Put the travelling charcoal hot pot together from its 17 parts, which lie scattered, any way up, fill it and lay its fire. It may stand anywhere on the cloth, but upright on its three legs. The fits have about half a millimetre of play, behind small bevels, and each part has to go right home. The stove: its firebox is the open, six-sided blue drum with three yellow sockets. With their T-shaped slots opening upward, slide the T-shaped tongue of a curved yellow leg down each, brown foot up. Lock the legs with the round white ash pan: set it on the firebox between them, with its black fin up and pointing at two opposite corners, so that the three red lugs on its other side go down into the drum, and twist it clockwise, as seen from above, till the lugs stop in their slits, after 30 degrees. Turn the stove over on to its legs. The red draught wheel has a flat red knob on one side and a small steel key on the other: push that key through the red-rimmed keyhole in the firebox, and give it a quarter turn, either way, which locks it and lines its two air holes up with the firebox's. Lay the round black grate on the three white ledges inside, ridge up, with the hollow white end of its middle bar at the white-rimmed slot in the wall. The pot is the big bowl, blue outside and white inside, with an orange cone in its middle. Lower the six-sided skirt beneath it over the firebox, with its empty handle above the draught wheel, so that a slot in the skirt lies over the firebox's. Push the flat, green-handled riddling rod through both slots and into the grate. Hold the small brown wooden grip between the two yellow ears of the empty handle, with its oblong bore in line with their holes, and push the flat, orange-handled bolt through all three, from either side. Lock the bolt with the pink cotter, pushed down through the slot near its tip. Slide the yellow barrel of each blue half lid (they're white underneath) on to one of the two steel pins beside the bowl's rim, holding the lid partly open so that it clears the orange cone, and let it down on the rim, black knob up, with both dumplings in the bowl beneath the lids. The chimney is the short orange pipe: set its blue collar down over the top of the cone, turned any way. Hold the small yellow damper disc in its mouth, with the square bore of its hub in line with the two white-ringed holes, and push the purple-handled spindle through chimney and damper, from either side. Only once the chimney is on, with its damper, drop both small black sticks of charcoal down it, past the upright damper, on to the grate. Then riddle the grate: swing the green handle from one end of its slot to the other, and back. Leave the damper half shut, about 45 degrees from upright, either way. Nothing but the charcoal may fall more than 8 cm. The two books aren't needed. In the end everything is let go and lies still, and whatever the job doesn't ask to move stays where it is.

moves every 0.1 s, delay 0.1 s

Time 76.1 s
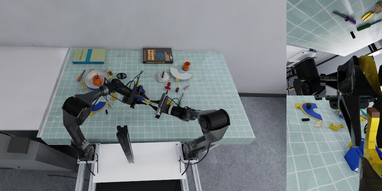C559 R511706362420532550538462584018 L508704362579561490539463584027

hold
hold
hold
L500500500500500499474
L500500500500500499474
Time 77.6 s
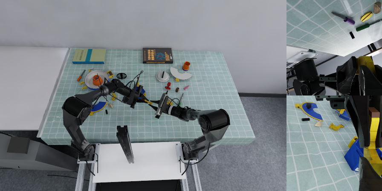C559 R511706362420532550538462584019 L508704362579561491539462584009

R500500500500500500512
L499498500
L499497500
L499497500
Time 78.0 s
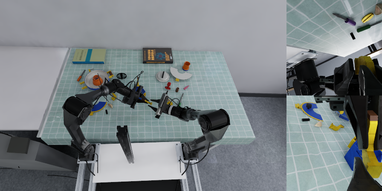C559 R511706362420531550538462584031 L508704362579561490539463585009

L499497500
L500497500
L500497500
R503499499 L500498500
R505498497 L500498500
R511496493 L500498500
R514494490 L499498500
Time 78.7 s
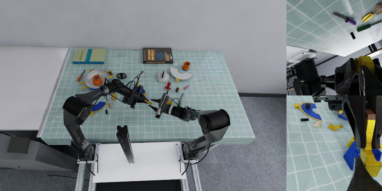C559 R512705363420531551539462584031 L508704362579561490539463585009

R512495490 L499498501
R510496490
R509496491
R509497492
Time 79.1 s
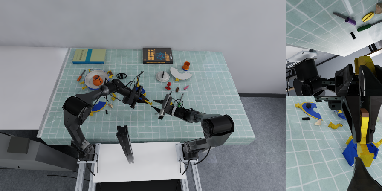C559 R516704360420532551539462584031 L508704362579561490539463585009

R508497492
R507497492
R506497492
R506498492
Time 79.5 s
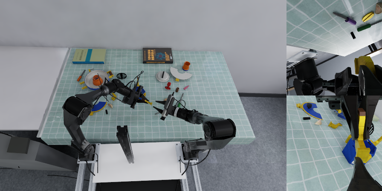C559 R519703358420531551539462584031 L508704362579561490539463585009

R504499494
R502499495
R501499497
R501500497
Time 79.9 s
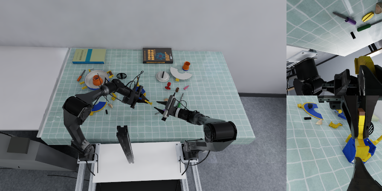C559 R520702357420531551538462584031 L508704362579561490539463585009

R500500497
R500500497
R500500497
R500500498
R500500498
R500500498
R500500498
R500500498
R500500498
R500500498 L498501502500498500492
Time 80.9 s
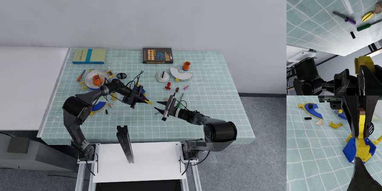C559 R520702357420531551538462584031 L508704362579560490539463584009

L497502503499496501492
L492504508496491502492
L488507513494486503492
L483510518492482504492
